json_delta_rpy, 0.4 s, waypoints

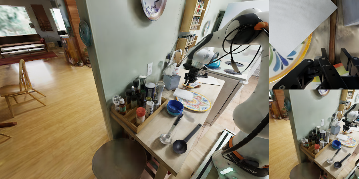R 483 -410 66, 8 25 -97, 94 -35 -1, 29. Camera 108 482 568, 66 -49 -57, -59 -81 0

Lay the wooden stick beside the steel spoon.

{"arm": {"position": {"x": 6.2, "y": 1.1, "z": -53.3}, "rotation": {"roll": -0.9, "pitch": 0.1, "yaw": -1.2}, "grip": 0.34}}
